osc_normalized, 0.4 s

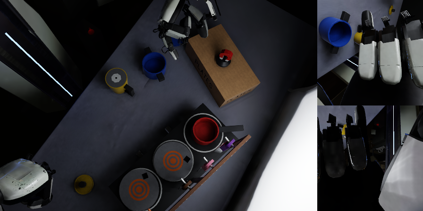R 320 -284 202, -43 -31 -85, -1 -94 35, 90, tips 39 129 71, 43 9 79, 22 74 7, 36 73 -8, 46 74 -26. L 395 287 156, 30 -7 -95, -27 -96 -1, 85, tips 44 -124 68, 43 -11 73, 24 -71 8, 36 -69 -6, 50 -67 -21. Camera 542 -80 833, -16 23 -96, 82 58 0

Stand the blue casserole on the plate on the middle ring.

[0.000, 0.000, 0.000, 0.000, 0.000, 0.000, -1.00, 0.000, 0.000, 0.000, 0.000, 0.000, 0.000, 0.000, 0.000, 0.000, 0.000, 0.000, 0.000, 0.000, 0.000, 0.000, -0.216, -0.136, -0.202, 0.013, 0.029, -0.360, -0.96, -0.003, -0.017, -0.001, -0.005, 0.018, 0.000, 0.000, 0.000, 0.000, 0.000, 0.000, 0.000, 0.000, 0.000, 0.000]
